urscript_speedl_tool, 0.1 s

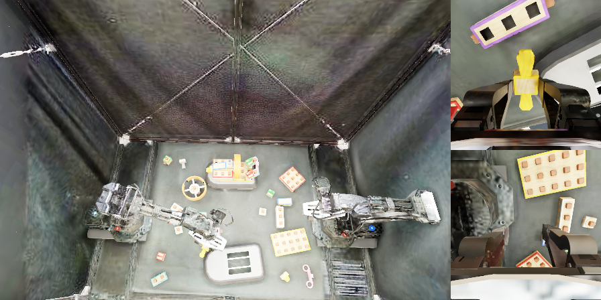R 360 1031 209, 0 100 -1, -100 0 3, 45. L -84 1143 110, -8 98 -16, 90 0 -43, 31. Camera 1228, 0 90 44, 100 0 0

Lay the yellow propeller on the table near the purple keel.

speedl(in_tool([0.000, 0.000, 0.000, 0.00, 0.00, 0.00]), a=5) # right
rq_move(34) # right
speedl(in_tool([0.122, 0.095, -0.017, -0.06, 0.00, -0.38]), a=5) # left
rq_move(255) # left
